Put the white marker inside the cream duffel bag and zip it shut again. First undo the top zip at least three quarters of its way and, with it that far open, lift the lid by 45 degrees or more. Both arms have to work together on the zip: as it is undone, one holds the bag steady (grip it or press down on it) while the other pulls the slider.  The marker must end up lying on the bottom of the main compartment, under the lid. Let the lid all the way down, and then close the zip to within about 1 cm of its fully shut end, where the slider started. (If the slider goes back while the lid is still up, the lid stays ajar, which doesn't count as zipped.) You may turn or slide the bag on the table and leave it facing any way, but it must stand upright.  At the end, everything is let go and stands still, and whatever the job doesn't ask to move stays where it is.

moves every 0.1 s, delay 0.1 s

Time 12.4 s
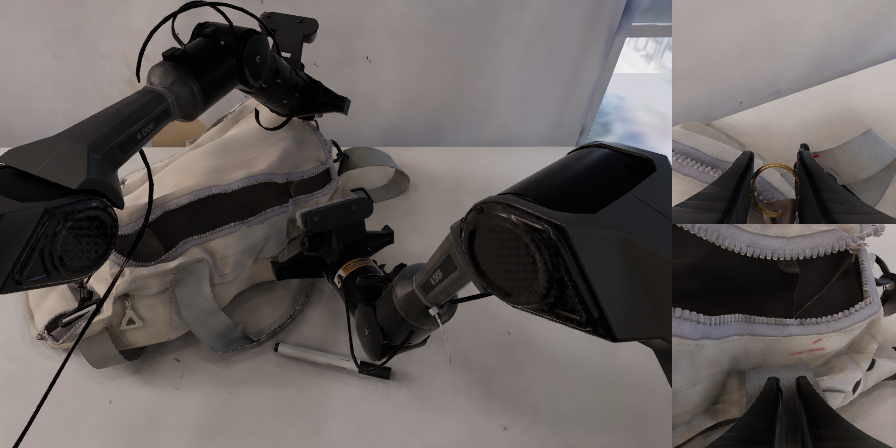C540 R489605374461517590592498540008 L489579411531563571590504458023

R501508499 L499495502
R501507499 L499495501
R500507499 L499495501
R501508499 L499496501
R501507499 L499496501
R500507498 L499496501
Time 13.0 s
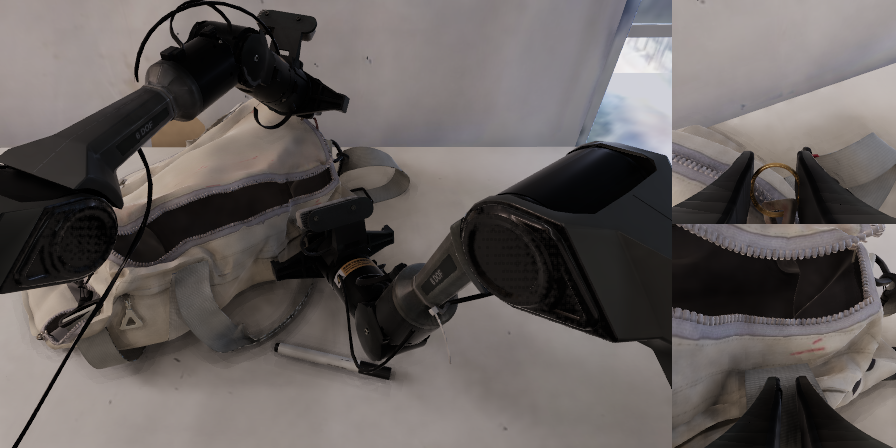C540 R489605374461517590592498540008 L489578412531562572591504458023

R500508498 L499497500
R501508499 L500497500
R501507499 L500498500
R501507499
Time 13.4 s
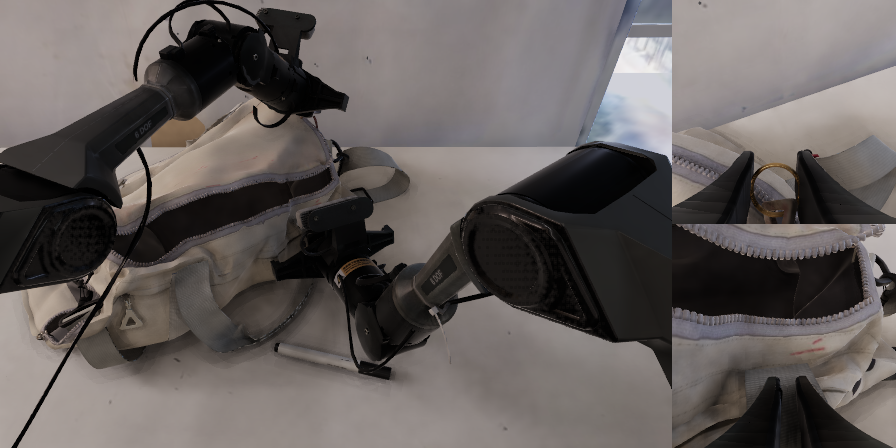C540 R489605374461517590592498540008 L488578412531562572591504458023

R501507499
R501508499 L500499500500500500520
R500508498 L500499500500500499520
R500507498 L500499500500500499516
R500508499
